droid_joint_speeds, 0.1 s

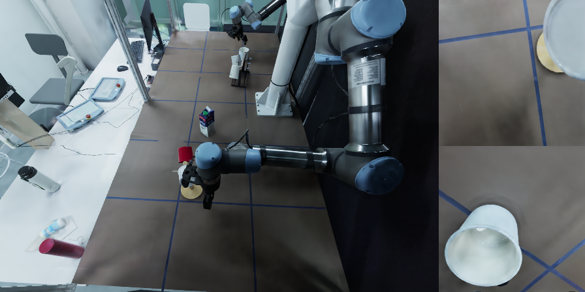R joints 51 -118 122 -91 124 -7, 227 -691 133, -32 -26 -91, 63 -77 0, 88. L joints -93 -80 -102 -85 -134 11, 418 848 249, 0 4 -100, -13 -99 -4, 88. Camera 377 1132 1020, 2 -57 -82, -100 -4 1

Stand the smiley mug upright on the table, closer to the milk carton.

[-0.14, 0.00, -0.13, 0.21, -0.01, 0.16, 0.46, 0.00, 0.00, 0.00, 0.00, 0.00, 0.00, 0.00]
